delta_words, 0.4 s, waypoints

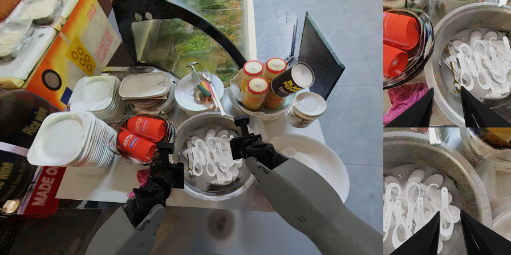R 98 608 226, -10 84 53, 99 1 17, 32. L -135 564 138, 7 79 60, 99 -1 -10, 42. Base. Camera 737, -12 89 44, 99 14 0

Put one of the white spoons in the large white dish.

R left 6 down 16 away 20 tipaway 0 close 1 L close 1 B500500500
